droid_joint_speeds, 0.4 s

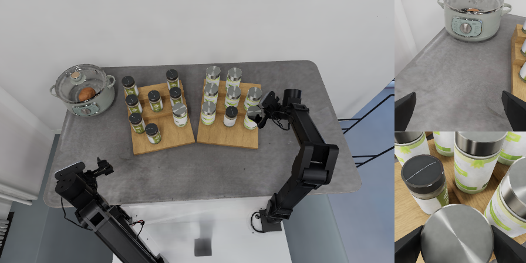R joints -11 98 72 -32 -41 -51, 421 -269 134, 48 57 -67, 77 -63 1, 65. L joints 44 21 43 -50 18 8, 175 386 232, 79 36 -50, 42 -91 0, 85. Camera -97 15 976, 46 -3 -89, -6 -100 0

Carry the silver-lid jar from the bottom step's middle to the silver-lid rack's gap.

[0.00, 0.04, -0.07, 0.12, -0.01, 0.00, 0.66, 0.00, 0.00, 0.00, 0.00, 0.00, 0.00, 0.04]
